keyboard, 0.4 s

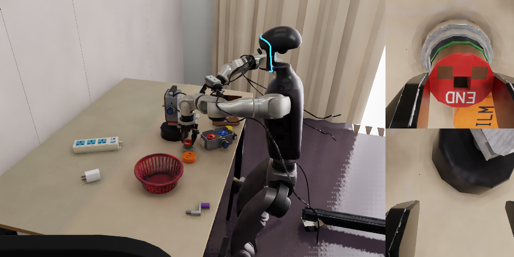R 47 622 1269, -59 70 -40, -74 -29 60, 56. L -22 711 1094, 0 100 -1, 95 -1 -32, 39. Camera 756, 0 51 86, 100 0 0

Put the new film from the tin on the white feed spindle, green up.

R> d5 r2 s4 i1 q7 j10 x1 L> d36 r41 w14 i9 q2 l6 x39
